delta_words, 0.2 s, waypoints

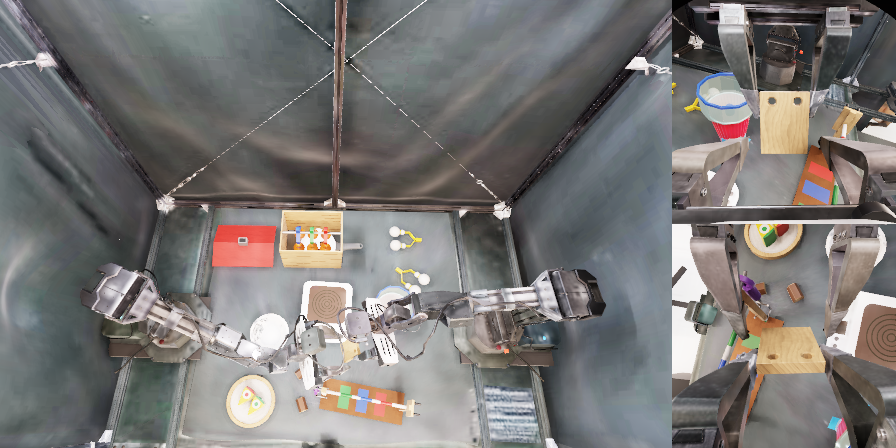R 62 972 143, -58 78 -25, -20 16 97, 44. L 35 994 133, 89 44 11, 20 -17 -97, 68. Camera 1233, 2 90 43, 100 -2 0

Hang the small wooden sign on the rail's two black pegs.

R right 2 up 2 tipaway 0 close 14 L open 1
